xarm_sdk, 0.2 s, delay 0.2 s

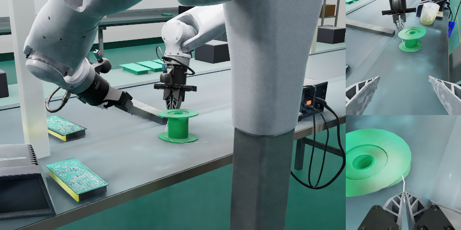R 333 23 47, -18 27 -95, 93 35 -8, 0. L 223 276 138, 27 -70 -67, -93 -36 0, 82. Camera -643 759 460, 76 -57 -32, -60 -80 0
right.set_servo_cartesian([333.1, 22.9, 47.4, -175.0, -18.3, 109.0])
right.set_gripper_position(3)
left.set_servo_cartesian([222.5, 276.2, 137.7, 179.8, -48.1, -68.7])
left.set_gripper_position(843)

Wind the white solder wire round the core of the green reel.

right.set_servo_cartesian([317.6, 7.2, 43.7, -170.3, -26.7, 91.7])
right.set_gripper_position(0)
left.set_servo_cartesian([222.5, 276.0, 137.7, 179.7, -48.2, -68.7])
left.set_gripper_position(850)
